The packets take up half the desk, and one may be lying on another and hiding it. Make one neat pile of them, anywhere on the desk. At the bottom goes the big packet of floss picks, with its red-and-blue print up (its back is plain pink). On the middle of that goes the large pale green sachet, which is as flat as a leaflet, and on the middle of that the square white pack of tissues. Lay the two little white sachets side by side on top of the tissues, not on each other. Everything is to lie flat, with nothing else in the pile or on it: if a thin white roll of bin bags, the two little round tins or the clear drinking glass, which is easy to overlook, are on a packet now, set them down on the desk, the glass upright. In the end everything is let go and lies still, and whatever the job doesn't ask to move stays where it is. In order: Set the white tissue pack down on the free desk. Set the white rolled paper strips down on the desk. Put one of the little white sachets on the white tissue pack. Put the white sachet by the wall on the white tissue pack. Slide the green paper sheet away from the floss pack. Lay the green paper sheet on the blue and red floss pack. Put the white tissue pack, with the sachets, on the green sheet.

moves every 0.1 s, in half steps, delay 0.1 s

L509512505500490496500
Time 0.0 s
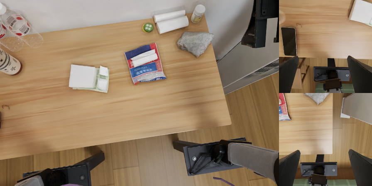C578 R569599305492588547599502513087 L407600277491588547598501518087

L519526510501482492500
L540556519502458482500
L560576525505438474500
L572592524508422469500
L573600526506410466500
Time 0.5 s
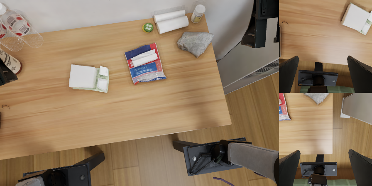C578 R569599305492588547599502513087 L417614283492589545592489538087

L573606526506404464500
L571608530506400462500
L567614532506398462500
L567614534508398463500
L564618535506402464500
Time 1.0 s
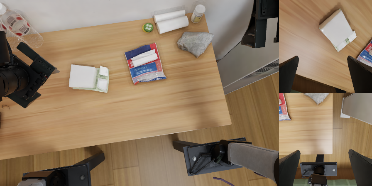C578 R569599305492588547599502513087 L432637289489590541559472576087

L561624533502406466500
L543598525501422474500
L526568517500438482500
L509530513503460490500
L499510510504476496500
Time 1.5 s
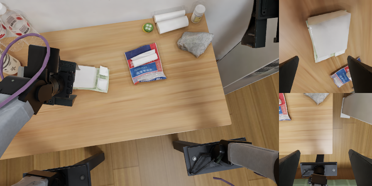C578 R569599305492588547599502513087 L444658294488593536511465593087

L496504504502488500500
L498504502502494502500
L498502502
L498504502
L496502502
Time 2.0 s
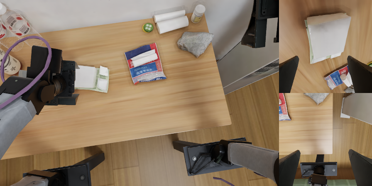C578 R569599305492588547599502513087 L443658295487592536506464593087

hold
hold
hold
hold
hold
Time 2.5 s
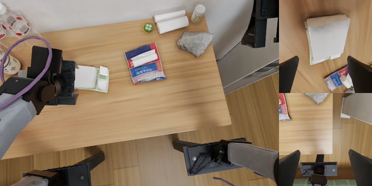C578 R569599305492588547599502513087 L443659295485592536506464593087

L506508505500504500500
L509516511500506500500
L509528509498506500500
L507536505498508500500
L504536498498506500500
L505534494496506500500
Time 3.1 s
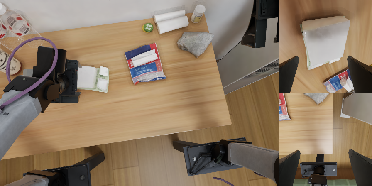C578 R569599305492588547599502513087 L444663297486592538507463593087

L505522494
L504510496
L504502498
L504500498
L505500507
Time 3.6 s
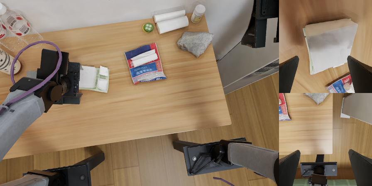C578 R569599305492588547599502513087 L444667297486592537508464593087

L506500515
L507498525
L508490535
L509480543506502497500
L509476545508502497500
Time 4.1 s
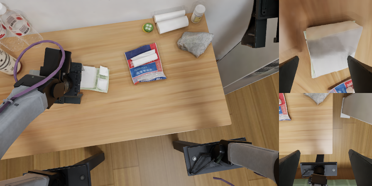C578 R569599305492588547599502513087 L444670298485593534509467594087

L506478537506500497500
L505480529506500497500
L505480523506500497500
L504480521506500497500
L504480521506500497500
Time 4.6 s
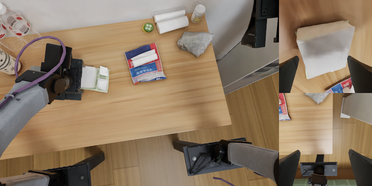C578 R569599305492588547599502513087 L445669300485593534509467594087

L504480521506500497500
L504484517
L503490510
L502496504
L500496502
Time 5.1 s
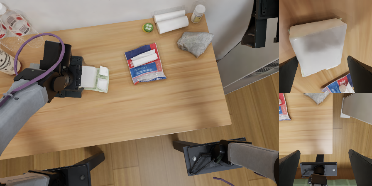C578 R569599305492588547599502513087 L445667302487592537509464593087

L500498502
hold
R488508503500490500500 L502504504490500501500
R475518505498480498500 L501508506482500502500
R442540512498456496493 L501516510472500503500
R414556516499436494493 L501520510467500504500
R396570514499422494491 L501522510465500504500
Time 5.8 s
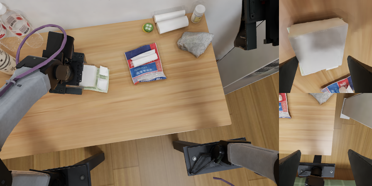C578 R562606307486589543595500530081 L446669304485596522510479597087

R392572514498414496495 L499524508465500504500
R392576516498412496494 L497522508470500503500
R389582520497410494500 L496524504473500503500
R387590517495408493495 L496516502484500502500
R388592515495408493500 L494512497492498501500
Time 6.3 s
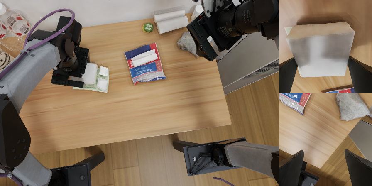C578 R540622311470591528565497576073 L447672306483599503511499599087

R389594518496406496495 L494506495
R387594517496406496500 L493504495
R388598515496406496500 L493504495
R385596519498406498500 L493504493
R386584527502408502500 L495506493496498500460
